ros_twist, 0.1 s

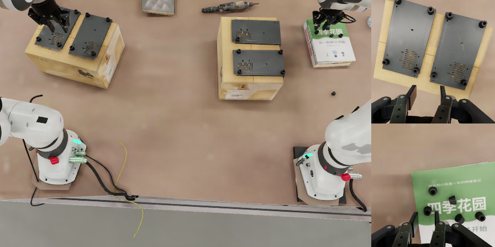R 601 -552 94, -1 0 -100, 2 -100 0, 32. L 378 509 294, 0 0 -100, 2 -100 0, 44. Camera -278 22 1205, 33 1 -94, 5 -100 1

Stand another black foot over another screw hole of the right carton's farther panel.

right_twist: {linear: {x: -0.001, y: 0.002, z: -0.035}, angular: {x: 0.00, y: 0.00, z: 0.00}}
right_gripper: {position: 0.033}
left_twist: {linear: {x: 0.000, y: 0.000, z: 0.000}, angular: {x: 0.00, y: 0.00, z: 0.00}}
left_gripper: {position: 0.044}
